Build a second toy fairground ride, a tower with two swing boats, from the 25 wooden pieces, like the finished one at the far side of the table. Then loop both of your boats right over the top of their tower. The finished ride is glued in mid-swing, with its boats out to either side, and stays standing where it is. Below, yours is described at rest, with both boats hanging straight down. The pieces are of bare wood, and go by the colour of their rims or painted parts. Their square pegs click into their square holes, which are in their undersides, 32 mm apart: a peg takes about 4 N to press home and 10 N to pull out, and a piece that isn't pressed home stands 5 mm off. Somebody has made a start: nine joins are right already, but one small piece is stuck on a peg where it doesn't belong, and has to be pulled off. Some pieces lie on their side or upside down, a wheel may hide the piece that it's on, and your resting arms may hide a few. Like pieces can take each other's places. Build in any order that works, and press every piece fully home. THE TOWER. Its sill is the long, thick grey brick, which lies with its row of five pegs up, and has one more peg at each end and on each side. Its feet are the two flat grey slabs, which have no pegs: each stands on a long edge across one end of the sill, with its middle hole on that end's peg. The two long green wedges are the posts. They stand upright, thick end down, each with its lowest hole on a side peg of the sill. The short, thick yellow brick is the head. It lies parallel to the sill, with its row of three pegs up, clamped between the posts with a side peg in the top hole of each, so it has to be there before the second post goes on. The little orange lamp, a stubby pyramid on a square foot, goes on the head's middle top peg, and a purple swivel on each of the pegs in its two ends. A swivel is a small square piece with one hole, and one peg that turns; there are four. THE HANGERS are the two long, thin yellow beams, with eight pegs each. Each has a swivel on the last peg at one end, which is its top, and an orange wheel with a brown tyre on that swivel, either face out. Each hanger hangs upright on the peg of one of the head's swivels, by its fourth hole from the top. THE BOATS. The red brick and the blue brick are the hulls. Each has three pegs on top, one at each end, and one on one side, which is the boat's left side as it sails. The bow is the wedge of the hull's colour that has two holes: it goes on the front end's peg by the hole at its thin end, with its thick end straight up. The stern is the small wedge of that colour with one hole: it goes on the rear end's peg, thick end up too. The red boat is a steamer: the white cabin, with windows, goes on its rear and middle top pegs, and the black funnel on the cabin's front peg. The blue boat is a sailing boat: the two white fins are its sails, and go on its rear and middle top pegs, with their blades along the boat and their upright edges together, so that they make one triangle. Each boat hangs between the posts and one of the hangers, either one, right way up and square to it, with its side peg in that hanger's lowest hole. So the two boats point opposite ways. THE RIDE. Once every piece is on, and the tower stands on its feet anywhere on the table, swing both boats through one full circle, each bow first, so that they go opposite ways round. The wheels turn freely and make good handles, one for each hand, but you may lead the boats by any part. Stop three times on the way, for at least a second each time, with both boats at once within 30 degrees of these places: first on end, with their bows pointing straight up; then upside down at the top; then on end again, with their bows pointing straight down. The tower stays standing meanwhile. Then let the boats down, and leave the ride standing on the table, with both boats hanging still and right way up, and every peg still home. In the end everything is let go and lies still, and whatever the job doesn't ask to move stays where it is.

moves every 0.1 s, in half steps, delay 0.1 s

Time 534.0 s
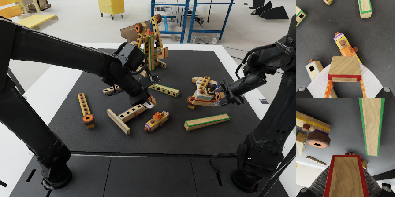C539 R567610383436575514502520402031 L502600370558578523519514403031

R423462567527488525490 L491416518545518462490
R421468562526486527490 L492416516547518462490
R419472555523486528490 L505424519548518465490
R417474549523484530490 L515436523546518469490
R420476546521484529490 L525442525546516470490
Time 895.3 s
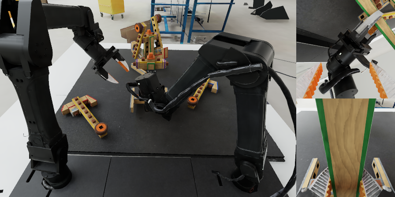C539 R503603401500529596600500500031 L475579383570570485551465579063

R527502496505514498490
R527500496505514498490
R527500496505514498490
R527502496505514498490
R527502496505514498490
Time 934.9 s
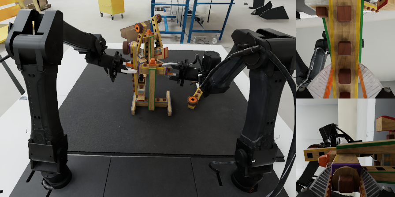C539 R517585406404502529502600498031 L486585406596528502501491600031

R464478467499478502490 L527486491501510492490
R464478467499478502490 L527486491501510492490
R464478467499478502490 L527486491499510491490
R464478467499478502490 L529486492499510491490
R464480467499478502490 L527486491499510491490
R464478467499478502490 L527486491501510492490
R473480475497484503490 L519488496498506493490
R479482481497488503490 L513492501498504495490
R486484486497490503490 L507494503497502497490
R485484488497490503490 L507494503
R488484491497494503490 L505496504
R493484495495496502490 L500496506497500497490
R498486499495498502490 L496498509496498499490
R501486503495500502490 L494500510
R506488507495502502490 L489502513496496500490
R506488507495502502490 L489502513
R502488505495502502490 L489502513
R500488504495502502490 L491502513
R500488504495502502490 L491502513
R500488504495502502490 L491500513
R500488504495502502490 L489502513
R500488504495502502490 L489502511
R501488503495502502490 L491502513
R501488503495502502490 L491502513
R501488503 L489502511
R501488503 L489502511
R501488503 L489502511
R501488503 L489502511
R501488503 L489502511
R502488501 L490502509
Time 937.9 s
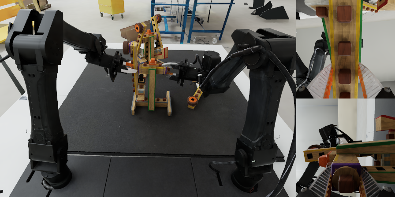C539 R517585406405503530502600497031 L486584406596529502500491600031

R500488500 L493502506
R500488500 L494502504494498498490
R501488498 L494502504494498498490
R501490498 L494502504494498498490
R501490498 L495502502
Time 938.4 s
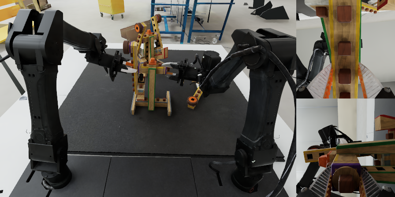C539 R517584407405503530502600496031 L486584407596529503500491600031

R501488498 L495502502
R501490498 L495502502
R501490498 L495502502
R501490498 L495502502
R501488498 L495502502
R503492499502498501490 L494502504
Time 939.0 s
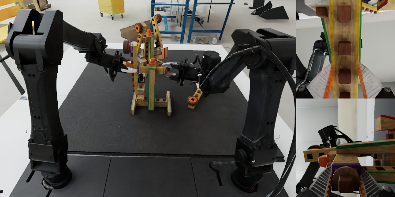C539 R517584407405503530502600496031 L486584407596529503500492600031

R504492500504498500490 L492502505
R506494500509498499490 L491500507
R506496502511498498490 L489500506501498498490
R506496502511498498490 L489500506
R506496500511498498490 L489500506
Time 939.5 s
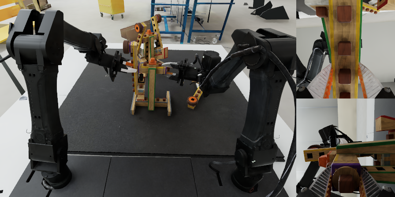C539 R517584407405503531502600496031 L486584407596529502500493600031

R506496500511498498490 L489500506
R506496500511498498490 L489500506
R506496500511498498490 L489500506
R506496500511498498490 L489500506
R506496500510498497490 L489500506
R506496500509498499490 L492500505
R506496500507498498490 L492500505
R506496500507498498490 L492500505
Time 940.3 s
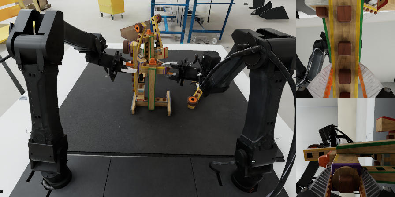C539 R516585407405503530502600498031 L486585407596529502499493600031

R506496500507498498490 L492500505
R506496500506498500490 L492500503
R506496500506498500490 L492500503
R506496500506500500490 L492500503
R506496500506500500540 L492500503
